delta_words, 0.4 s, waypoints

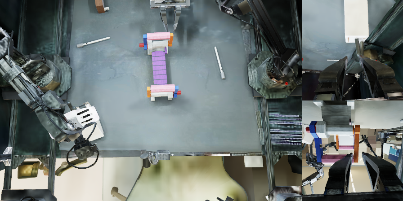R 68 915 457, 4 35 -94, 100 4 6, 21. L -249 831 112, -14 94 30, -91 0 -41, 26. Camera 1039, -1 98 18, 100 1 0

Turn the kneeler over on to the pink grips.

R right 0 tipaway 0 open 1 L left 1 up 10 near 1 ccw 1 tipright 1 open 1
